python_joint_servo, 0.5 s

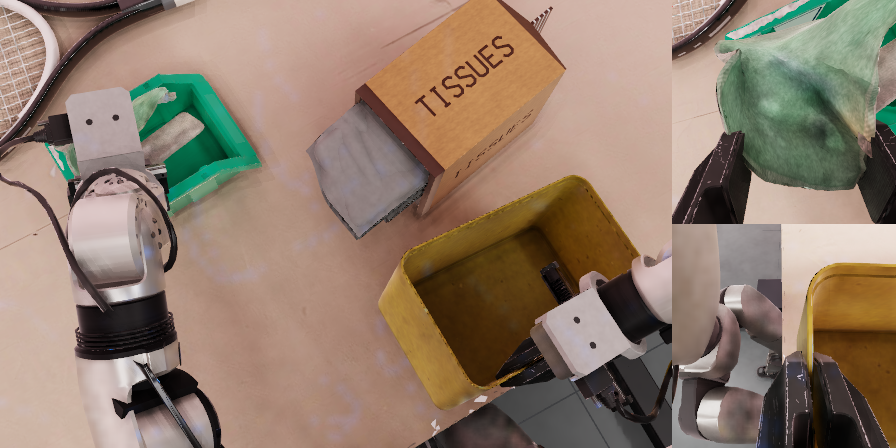R joints 33 -79 -33 -45 49 15 64, 121 -104 148, -4 81 -58, 100 4 -2, 3. L joints -86 23 -23 48 -45 80 16, 434 122 123, 57 6 -82, -19 -96 -20, 47. Camera 140 46 840, 22 -11 -97, -45 -89 0
right.servo_j([0.581, -1.377, -0.582, -0.792, 0.862, 0.267, 1.125])
right.gripper.move(0.003)
left.servo_j([-1.504, 0.401, -0.397, 0.842, -0.784, 1.388, 0.287])
left.gripper.move(0.047)

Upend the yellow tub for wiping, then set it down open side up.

right.servo_j([0.677, -1.409, -0.523, -0.877, 0.593, 0.291, 0.993])
right.gripper.move(0.000)
left.servo_j([-1.537, 0.396, -0.416, 0.837, -0.807, 1.356, 0.290])
left.gripper.move(0.010)
